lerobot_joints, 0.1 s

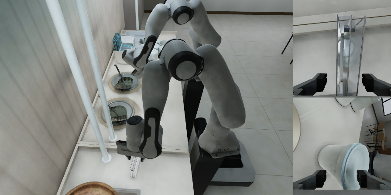R joints 35 33 -25 -126 7 113 119, 380 -287 135, -65 -22 -73, -68 -24 69, 53. L joints -6 34 18 -145 12 180 138, 422 435 83, 1 17 -98, -99 11 1, 59. Camera 320 915 1031, 5 -71 -70, -100 -7 -1
{"right_j1.pos": 35.1, "right_j2.pos": 33.5, "right_j3.pos": -24.9, "right_j4.pos": -126.1, "right_j5.pos": 7.4, "right_j6.pos": 113.2, "right_j7.pos": 118.7, "right_grip.pos": 68, "left_j1.pos": -6.4, "left_j2.pos": 33.9, "left_j3.pos": 17.6, "left_j4.pos": -144.8, "left_j5.pos": 12.0, "left_j6.pos": 179.6, "left_j7.pos": 137.6, "left_grip.pos": 76}

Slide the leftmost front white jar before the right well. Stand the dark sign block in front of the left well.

{"right_j1.pos": 35.9, "right_j2.pos": 29.7, "right_j3.pos": -26.4, "right_j4.pos": -123.3, "right_j5.pos": 5.5, "right_j6.pos": 107.4, "right_j7.pos": 119.7, "right_grip.pos": 67, "left_j1.pos": -6.5, "left_j2.pos": 33.5, "left_j3.pos": 17.7, "left_j4.pos": -145.1, "left_j5.pos": 12.1, "left_j6.pos": 179.5, "left_j7.pos": 137.6, "left_grip.pos": 77}
